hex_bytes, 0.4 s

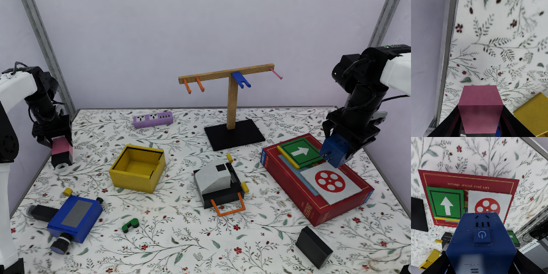R 338 465 493, -3 100 6, 51 7 -86, 59. L -470 564 624, 1 100 3, 94 -2 34, 50. Camera 647, -1 65 76, 100 1 0

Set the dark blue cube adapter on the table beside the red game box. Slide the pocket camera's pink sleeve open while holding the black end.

9F37747E97F581848586C861A436F87779BB91D9F4
